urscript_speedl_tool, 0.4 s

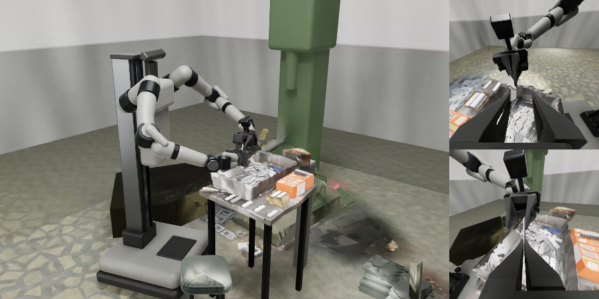R 75 647 1714, 26 14 95, 96 6 -27, 1. L 76 636 1766, -40 23 -89, -91 5 42, 36. Camera 832, 0 34 94, 100 0 0

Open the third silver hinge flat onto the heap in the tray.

speedl(in_tool([0.001, -0.005, -0.001, -0.20, 0.00, -0.09]), a=5) # right
rq_move(254) # right
speedl(in_tool([0.003, 0.007, 0.002, 0.19, 0.01, -0.17]), a=5) # left
rq_move(153) # left
